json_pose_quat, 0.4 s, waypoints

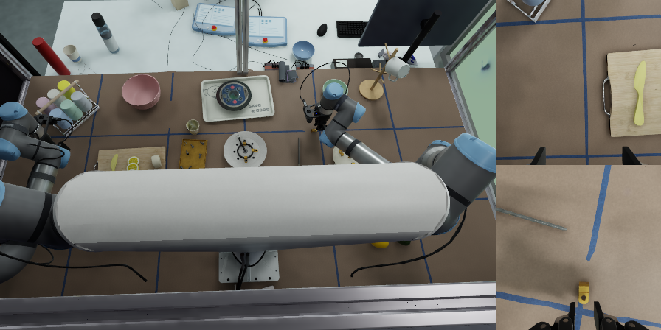R 598 -382 45, 0 0 -100, 98 19 0, 25. L 390 809 215, -13 2 -99, -4 -100 -2, 88. Camera -165 23 1438, 37 -2 -93, -4 -100 1
{"right": {"position": [0.598, -0.382, 0.045], "rotation": [0.001, -0.636, -0.772, -0.001], "gripper": 0.025}, "left": {"position": [0.390, 0.809, 0.215], "rotation": [0.009, -0.998, 0.022, 0.063], "gripper": 0.088}}

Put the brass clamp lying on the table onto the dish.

{"right": {"position": [0.596, -0.374, 0.020], "rotation": [0.001, -0.642, -0.767, -0.001], "gripper": 0.028}}
